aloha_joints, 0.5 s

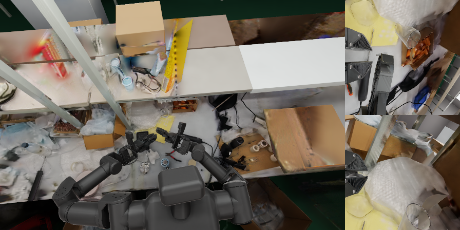R joints -10 -20 36 -109 -80 22 -28, 469 87 151, 64 64 -42, 16 -65 -75, 10. L joints -27 71 -63 -117 86 3 -1, 429 122 148, 58 -70 -42, -48 -71 52, 20. Camera 51 12 1289, 42 -2 -91, -9 -100 -2
[-0.466, 1.238, -1.107, -2.037, 1.507, 0.045, -0.024, 0.19, -0.174, -0.342, 0.635, -1.907, -1.401, 0.385, -0.497, 0.09]

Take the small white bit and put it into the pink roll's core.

[-0.504, 1.126, -1.110, -1.953, 1.486, 0.088, -0.004, 0.18, -0.174, -0.342, 0.635, -1.907, -1.401, 0.385, -0.497, 0.00]
